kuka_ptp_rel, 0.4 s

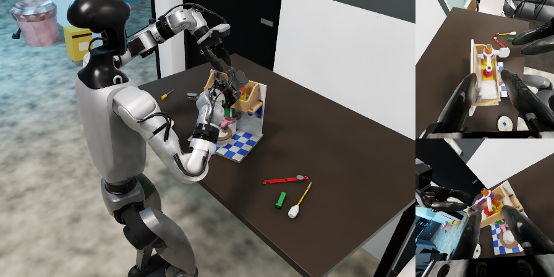R joints -20 -42 -3 -35 105 40 -38, 325 -92 248, 83 50 -25, 32 -80 -51, 37. L joints -93 36 -44 31 -20 62 -72, 375 10 270, 24 -66 -71, -93 -36 2, 42. Camera -293 -829 783, 47 65 -60, 81 -58 0

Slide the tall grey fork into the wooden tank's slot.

R: PTP_REL {A1 0.10, A2 0.13, A3 -0.03, A4 -0.09, A5 -0.18, A6 -0.03, A7 0.21}
R: GRIP(36.3)
L: PTP_REL {A1 3.57, A2 6.93, A3 3.55, A4 -6.45, A5 -2.66, A6 5.11, A7 0.77}
L: GRIP(67.2)
